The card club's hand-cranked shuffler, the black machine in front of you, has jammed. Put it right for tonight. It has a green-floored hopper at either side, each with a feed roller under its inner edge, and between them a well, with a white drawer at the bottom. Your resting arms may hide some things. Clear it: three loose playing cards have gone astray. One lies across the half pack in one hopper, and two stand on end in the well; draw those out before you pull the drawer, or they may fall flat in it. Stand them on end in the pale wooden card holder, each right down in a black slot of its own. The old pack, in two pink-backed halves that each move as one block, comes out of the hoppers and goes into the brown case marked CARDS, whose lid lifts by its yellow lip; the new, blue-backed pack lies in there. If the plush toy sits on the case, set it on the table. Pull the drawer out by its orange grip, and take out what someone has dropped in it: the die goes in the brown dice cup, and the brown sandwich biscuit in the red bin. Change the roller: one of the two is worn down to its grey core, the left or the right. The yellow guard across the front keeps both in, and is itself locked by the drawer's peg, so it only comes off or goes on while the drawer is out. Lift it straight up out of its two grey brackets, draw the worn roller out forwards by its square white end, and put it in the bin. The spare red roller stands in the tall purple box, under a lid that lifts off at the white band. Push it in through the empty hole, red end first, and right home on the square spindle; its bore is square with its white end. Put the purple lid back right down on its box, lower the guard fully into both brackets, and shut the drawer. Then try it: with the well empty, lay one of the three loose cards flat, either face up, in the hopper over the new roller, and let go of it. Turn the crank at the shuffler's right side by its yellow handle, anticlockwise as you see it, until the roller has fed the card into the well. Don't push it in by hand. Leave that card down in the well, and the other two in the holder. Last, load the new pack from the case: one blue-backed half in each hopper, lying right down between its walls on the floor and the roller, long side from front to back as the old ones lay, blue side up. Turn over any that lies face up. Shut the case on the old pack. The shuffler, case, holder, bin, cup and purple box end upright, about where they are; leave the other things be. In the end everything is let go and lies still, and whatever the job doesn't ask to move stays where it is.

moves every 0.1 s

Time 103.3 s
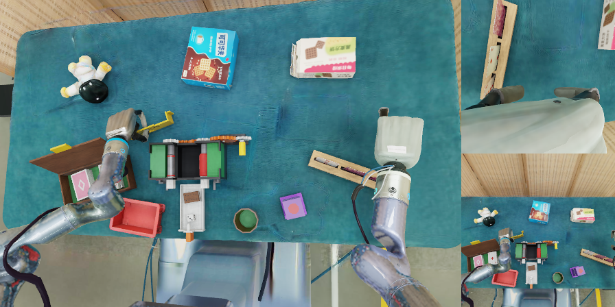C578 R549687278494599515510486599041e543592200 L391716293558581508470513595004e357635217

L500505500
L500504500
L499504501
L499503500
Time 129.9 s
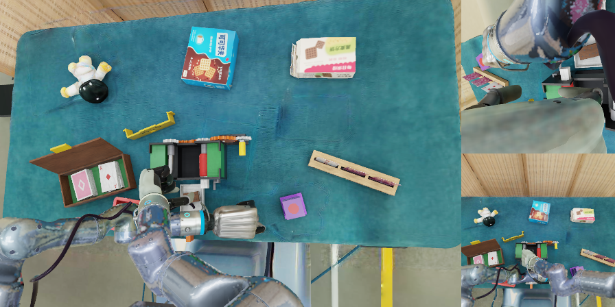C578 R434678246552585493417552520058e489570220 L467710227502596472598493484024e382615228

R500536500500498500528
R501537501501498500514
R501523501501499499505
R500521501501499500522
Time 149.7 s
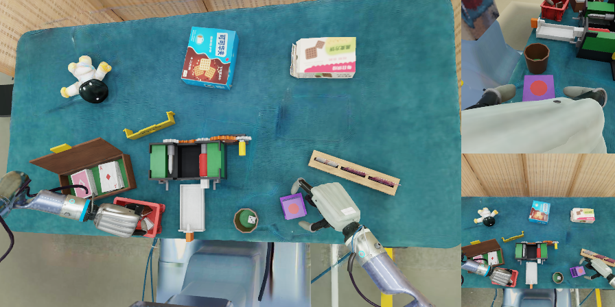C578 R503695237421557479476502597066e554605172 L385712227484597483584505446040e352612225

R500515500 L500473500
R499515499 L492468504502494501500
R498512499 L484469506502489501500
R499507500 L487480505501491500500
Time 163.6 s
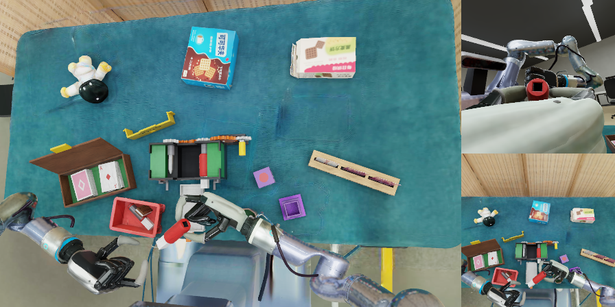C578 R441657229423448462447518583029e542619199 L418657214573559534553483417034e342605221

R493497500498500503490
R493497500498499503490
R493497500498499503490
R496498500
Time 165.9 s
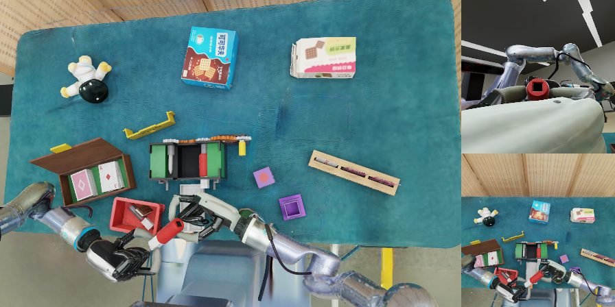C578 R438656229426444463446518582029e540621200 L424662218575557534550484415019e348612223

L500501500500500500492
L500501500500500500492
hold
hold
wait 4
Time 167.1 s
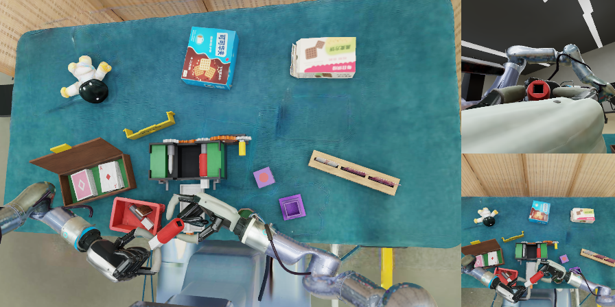C578 R438656229426444463445518582038e540622200 L424662218575557534550484415019e348612223

hold
hold
hold
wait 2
R506505503
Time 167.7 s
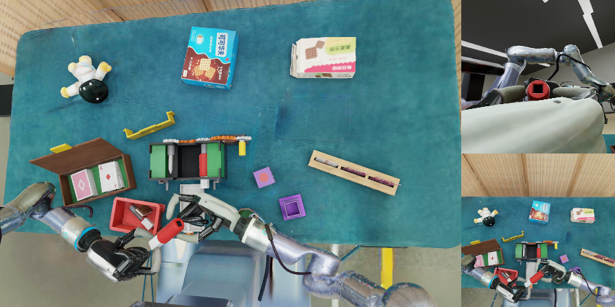C578 R439656229426443463445518582038e540622200 L424662218575557534550484415019e348612223

R513510506
R514512506
R513511506
R516515508503500496505 L497509502498494503490
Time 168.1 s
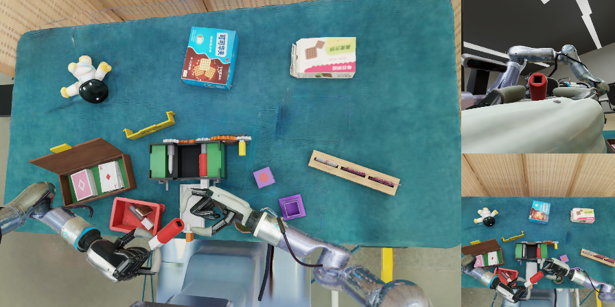C578 R445661232426444463446518582038e539623201 L424663219574558534552484416019e347612223

R519518510505500492505 L494519504497488505490
R521520512508501488507 L492526505495484506490
R521522513510501485506 L493527505495483506490
R520523514510502485507 L493528506495483506490
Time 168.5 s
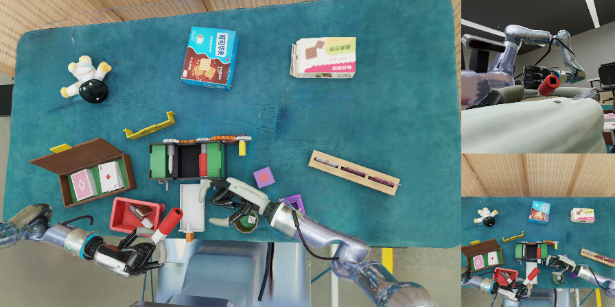C578 R452668237418460459449517584042e540620201 L422671220562564544567485428019e342614219

R520523514510502485506 L492528506494482506490
R520522514510502484507 L493527505494482506490
R521522514511502484506 L493527503494483507490
R521522514510502485508 L494527503494483507490
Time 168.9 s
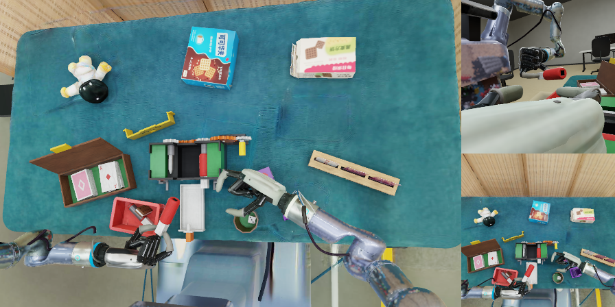C578 R461679242411489457455514588048e542616200 L418684223541574554586488451019e335619212

R522522514510502485507 L494528503494483506490
R522521514510502484507 L494527504494483506490
R521521514510503484506 L494527504494482506490
R520521514510503485507 L494526503494482505490
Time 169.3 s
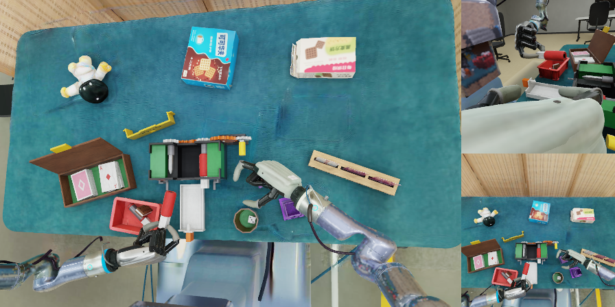C578 R470689248410518459460509591053e544614198 L415695225520580556597494475019e331626205

R520521514509503486506 L494527502493483505490
R521521514509503486507 L495528505494484505490
R521521514510503485507 L495530506494484505490
R518521512509502487508 L497526508496490503490
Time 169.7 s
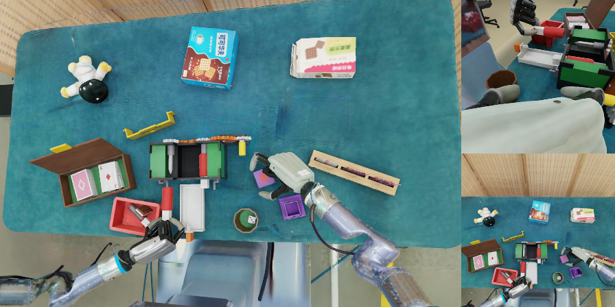C578 R478698253416543466464503593059e545615195 L413707227502585553600500497019e330634197

R513518509506502490507 L499519508498496501490
R512516508505502491505 L500514509
R507508505503502496500 L501507505
R503508502 L501502502
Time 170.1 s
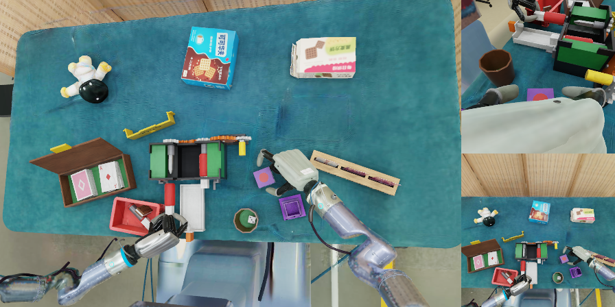C578 R482703256420553471466501594061e546618193 L412711229500585552600501499019e332637196

R503511503501501499500
R501511501
R500509500500500499500
R502508500
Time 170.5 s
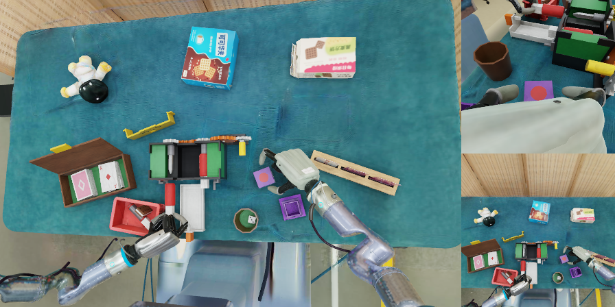C578 R483707256421555472467500594061e544622193 L412712229500585552600501499019e333637196

R501507500501500499500
R500506501
R500506501
R501505501500500499500
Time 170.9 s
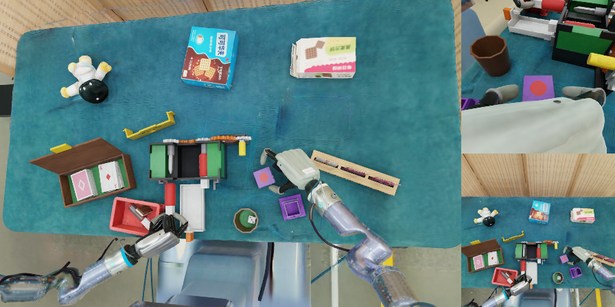C578 R483710257422556473467500594061e544624193 L413711230500585552600501499019e333637196

R500502499
hold
hold
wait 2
L500500503
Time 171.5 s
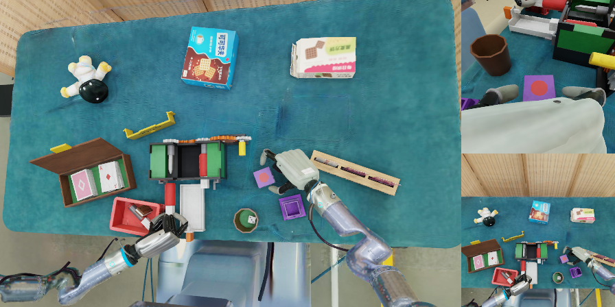C578 R483710257422556472467500594061e544624193 L413711230500585552600501499019e333637196

L500500506
L500500507
L500501506500501502490
L500501505
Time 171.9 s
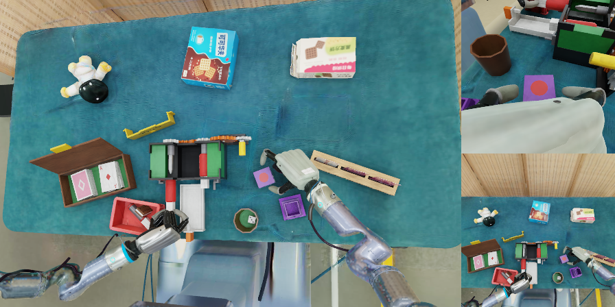C578 R483710256422556472467500594061e544624193 L413712232499585552600501499019e333636198

L500500505
L500500506
L499501507
L499500507
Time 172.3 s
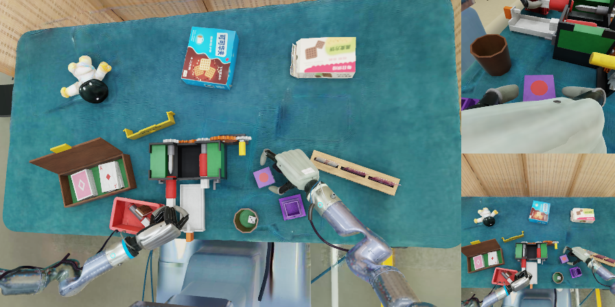C578 R483710256422556472466500594061e544624193 L413711235499585552600501499019e334636200

L499500506
L499501504
L499501504
L499501506
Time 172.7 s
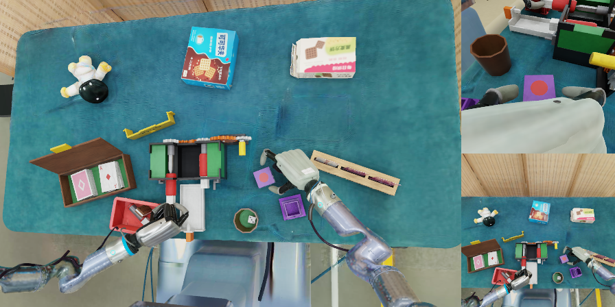C578 R483710256422556472466500594061e544624193 L413711237499585552600501499019e334635201

L499500507
L499500507
L499501507
L499501504
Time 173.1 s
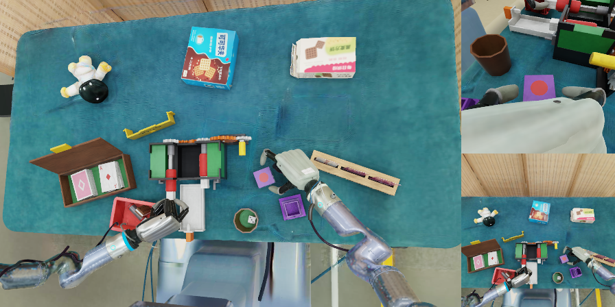C578 R483710256422556472466500594061e544624193 L413711240499585552600501499019e335634202

L499500504501500500490
L499500505
L500500507
L500500507
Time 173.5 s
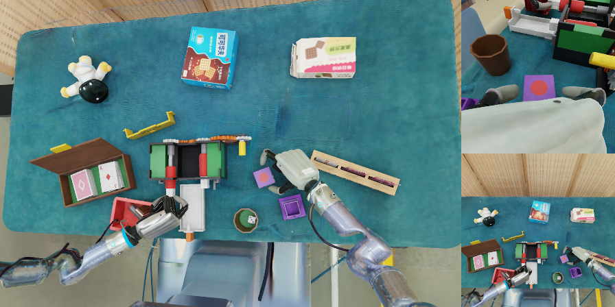C578 R483710256422556472466500594061e544624193 L413712242499585553600501499019e336634203

L500500507
L500500504
L500500504
L499501505
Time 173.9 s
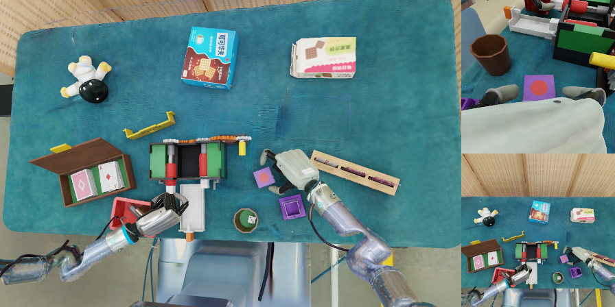C578 R483710256422556472466500594061e544624193 L413711244500585553600501499019e336634204

L499500507
L500500507
L500500507
L499500504
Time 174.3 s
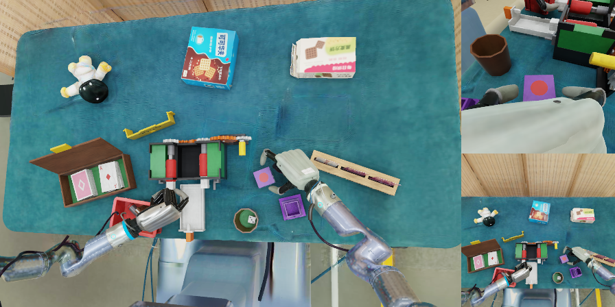C578 R483710256422556472466500594061e544624193 L413711247500585553600501499019e337633205

L499500504
L499501505
L499500507
L500500507
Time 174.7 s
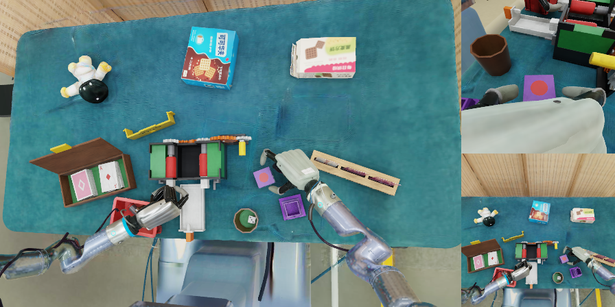C578 R483710256422556472466500594061e544624193 L413711249500585553600501499019e338633206

L500500507
L499500504
hold
hold
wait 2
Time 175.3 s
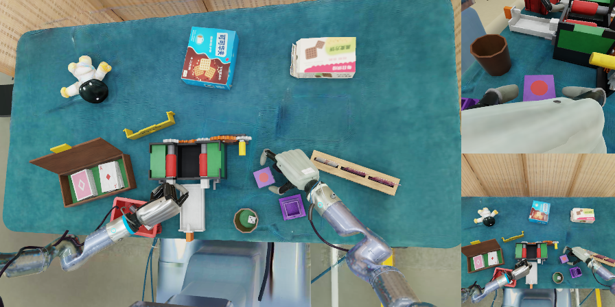C578 R483710256422556472466500594061e543624194 L413711250500585553600501499019e338633207

R500508501500499500500 L500500500500500501520
R499515501 L500500500500500501520
R497516499 L500500501500499500510
R497513499
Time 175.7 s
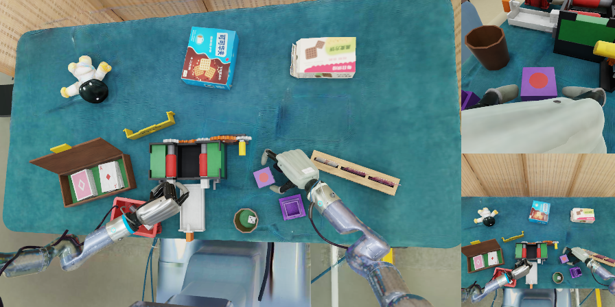C578 R484715257422556472466500594061e541628195 L413711251499585553600502499028e338632207

R498507499500499500465 L500486495500500500495
R498502499500498500465 L500472492500500500495
R498500500500499500488 L499478495
R499500500500500500489 L499478499
